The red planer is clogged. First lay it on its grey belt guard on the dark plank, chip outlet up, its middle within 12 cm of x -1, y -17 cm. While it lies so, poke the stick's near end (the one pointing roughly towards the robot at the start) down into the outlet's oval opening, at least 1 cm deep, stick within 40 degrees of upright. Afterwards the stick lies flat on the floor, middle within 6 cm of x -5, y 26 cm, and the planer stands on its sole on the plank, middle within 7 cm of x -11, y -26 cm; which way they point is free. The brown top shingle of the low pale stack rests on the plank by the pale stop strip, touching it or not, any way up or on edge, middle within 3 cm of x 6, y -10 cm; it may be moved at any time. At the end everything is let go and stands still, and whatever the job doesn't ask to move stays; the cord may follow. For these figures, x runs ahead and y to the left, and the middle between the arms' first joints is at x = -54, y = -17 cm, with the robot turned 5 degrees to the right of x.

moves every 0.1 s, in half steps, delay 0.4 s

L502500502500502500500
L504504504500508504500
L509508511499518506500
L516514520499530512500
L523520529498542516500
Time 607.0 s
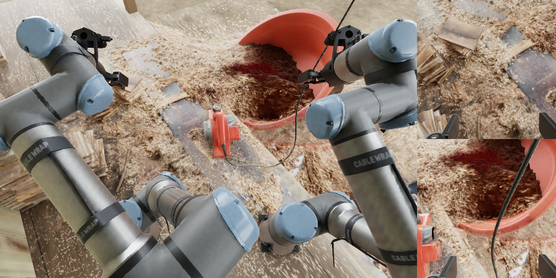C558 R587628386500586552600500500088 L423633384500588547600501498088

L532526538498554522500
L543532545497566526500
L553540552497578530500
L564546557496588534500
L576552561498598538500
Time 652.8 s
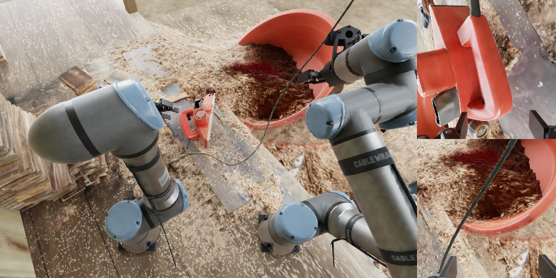C558 R587628386500586552600500500088 L466706412579558517440580506071

L538528506
L536526506
L534524506
L530522505
L522516502500500500481
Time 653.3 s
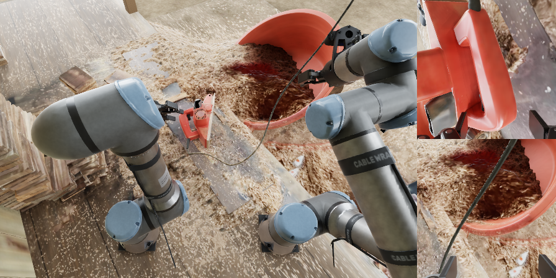C558 R587628386500586552600500500088 L471710413579558517440580506071

L514512502500500500481
L508508499500500500481
L504504498
L504502498500500500490
hold
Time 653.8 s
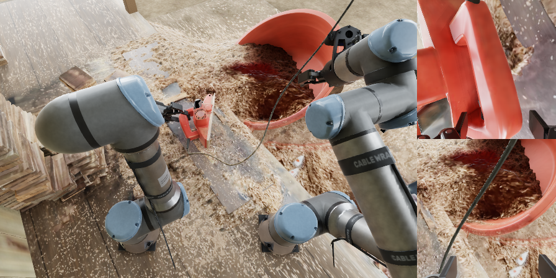C558 R587628386500586552600500500088 L475712414579558517440580506066

hold
hold
hold
hold
hold
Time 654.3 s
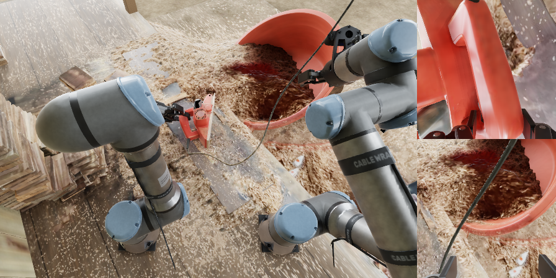C558 R587628386500586552600500500088 L476713414579558517440580506051

hold
L504490500501500494500
L508480501501500490500
L516472502504502486500
L524468503504502484500
L530466505506504485500
L534466506506504483500
L537468508504504482500
L541470509504504480500
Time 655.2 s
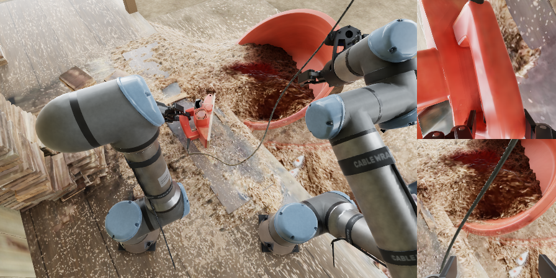C558 R587628386500586552600500500088 L477711414582555517443582506052

L535476510504504484500
L537480510503504488500
L537484510505502492500
L541486511505502494500
L543486513506502497500
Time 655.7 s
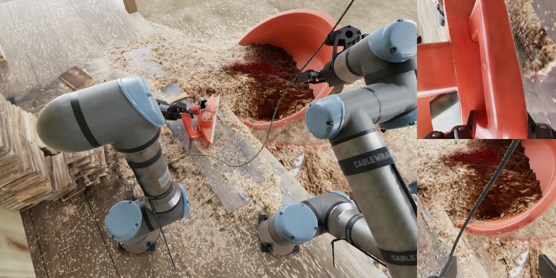C558 R587628386500586552600500500088 L483706415587547517451587509052

L535490510
L538490506506502503500
L538490502508502505500
L538490500507502507500
L541486496509504509500
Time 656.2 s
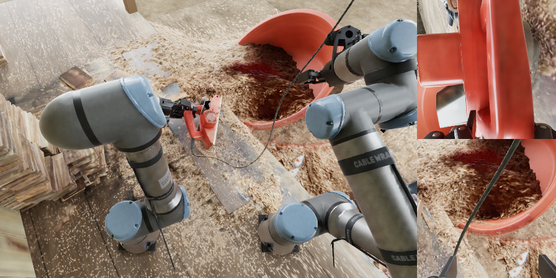C558 R587628386500586552600500500088 L489704416589543517455588512052

L541486494509506509500
L537486492509506509500
L539486492507506509500
L539486492505506509500
L533488494503504508500
